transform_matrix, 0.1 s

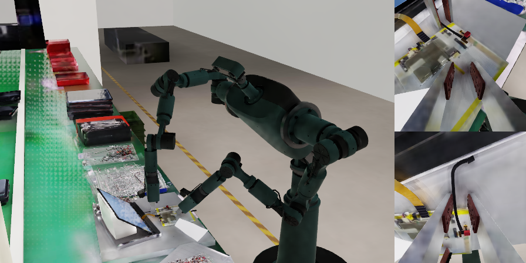R 711 -92 35, 0 0 -100, -27 -96 0, 18. L 621 -26 40, 39 -55 -74, -82 -57 0, 20. Base. Camera 1197 1273 875, -42 -84 -34, -90 44 0
right matrix: 0.963 -0.271 0.004 0.711 -0.271 -0.963 -0.002 -0.092 0.004 0.001 -1.000 0.035; gripper: 0.018
left matrix: 0.423 -0.820 0.386 0.621 -0.604 -0.572 -0.555 -0.026 0.676 0.001 -0.737 0.040; gripper: 0.020
base: 0.000 0.000 0.000

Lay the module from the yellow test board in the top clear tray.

right matrix: 0.963 -0.271 0.001 0.711 -0.271 -0.963 -0.003 -0.091 0.002 0.002 -1.000 0.035; gripper: 0.000
left matrix: 0.426 -0.820 0.382 0.620 -0.609 -0.572 -0.549 -0.024 0.669 0.001 -0.743 0.038; gripper: 0.021
